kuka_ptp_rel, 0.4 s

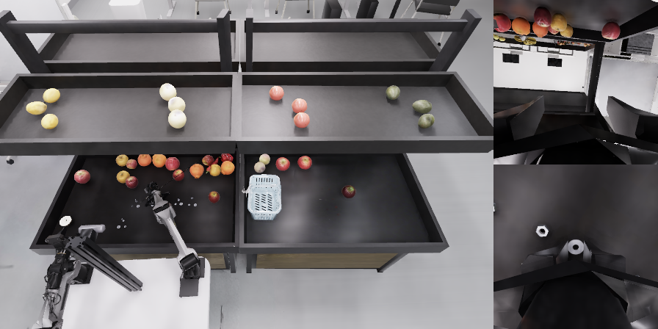R joints 30 157 -128 2 63 -1, 452 -30 14, 4 3 -100, -51 86 1, 19. L joints 3 0 2 6 14 -10, 182 312 276, 99 8 -15, -9 99 -9, 86. Camera -445 -565 1627, 60 -2 -80, -4 -100 0

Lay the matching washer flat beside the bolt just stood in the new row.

R: PTP_REL {A1 0.15, A2 -3.62, A3 5.05, A4 0.33, A5 -2.36, A6 -0.55}
R: GRIP(13.6)
